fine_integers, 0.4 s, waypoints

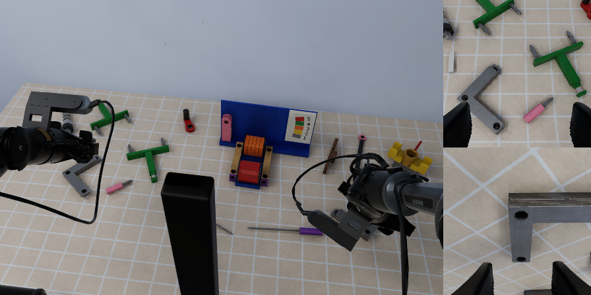R 300 -282 70, 40 -30 -86, 58 81 -1, 41. L 288 297 203, 71 1 -70, 2 -100 0, 63. Camera -191 -49 766, 67 10 -74, 15 -99 0
30012,-28207,7045,8063,25078,-2262,4084,28804,29744,20276,-28907,-224,-12131,6312

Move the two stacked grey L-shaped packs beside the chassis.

32090,-29936,2239,8041,25114,-2211,3942,28798,29741,20273,-28908,-204,-12126,6354
